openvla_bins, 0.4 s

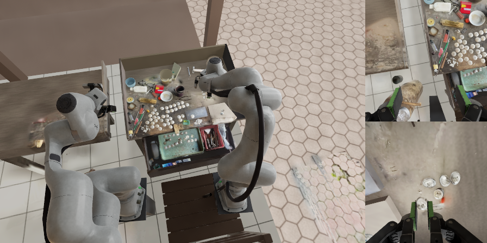R 191 -191 1444, 0 48 88, 8 -87 48, 20. L -397 -55 997, -3 1 100, 100 -7 3, 88. Camera 1238, 0 -47 -88

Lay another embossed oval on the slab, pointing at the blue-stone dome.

188 175 102 128 124 120 1 128 128 128 128 128 128 255
